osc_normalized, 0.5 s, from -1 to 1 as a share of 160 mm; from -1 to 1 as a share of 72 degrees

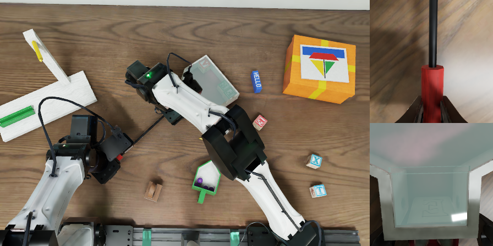R 376 41 15, 16 -26 -95, -80 -60 2, 62. L 200 223 34, 15 -16 -98, -69 -72 1, 16. Camera 27 30 892, 33 -1 -95, 1 -100 2

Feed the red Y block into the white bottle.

[0.007, -0.018, 0.001, -0.007, 0.006, 0.000, -0.31, 0.000, 0.000, 0.000, 0.000, 0.000, -0.002, 1.00]
